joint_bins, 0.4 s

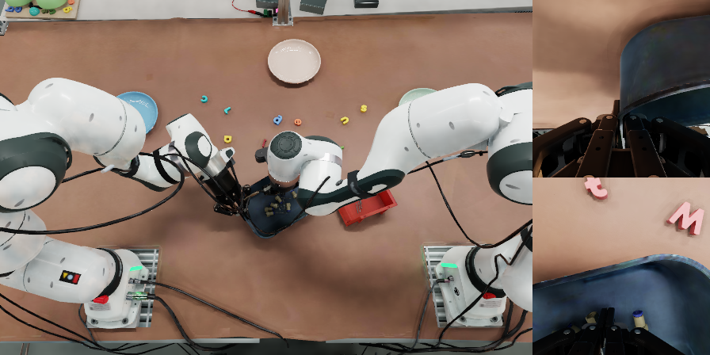R joints 38 33 27 -115 -25 143 65, 248 20 32, 0 0 -100, 29 -96 0, 5. L joints -14 17 -30 -145 -60 132 -17, 163 140 59, -60 -45 -66, 49 -86 14, 5. Camera -50 57 1034, 33 1 -94, -1 -100 -2

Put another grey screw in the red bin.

122 115 135 125 137 119 122 1 128 128 128 128 128 128 128 0
